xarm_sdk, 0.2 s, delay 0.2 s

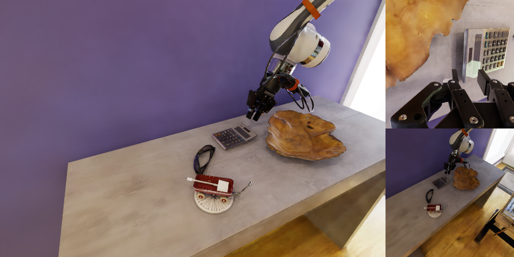R 625 227 64, 4 47 -88, 10 87 48, 34. Camera 146 759 453, 74 -41 -54, -50 -86 -3
arm.set_servo_cartesian([624.9, 227.2, 64.3, 151.6, -0.5, 173.9])
arm.set_gripper_position(338)

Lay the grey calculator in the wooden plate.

arm.set_servo_cartesian([629.7, 232.4, 62.6, 149.8, -0.3, 174.0])
arm.set_gripper_position(341)
